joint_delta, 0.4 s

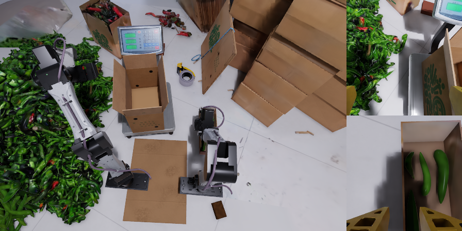R joints 0 86 34 -2 1 -1, 338 -182 123, 58 -1 -82, 1 -100 2, 28. L joints 36 100 124 -75 24 12, 368 376 457, 71 4 -70, 21 -96 16, 94. Camera -116 -36 1073, 46 2 -89, 8 -100 2

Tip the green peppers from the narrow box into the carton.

R497514484512493501501 L503492511503507506500
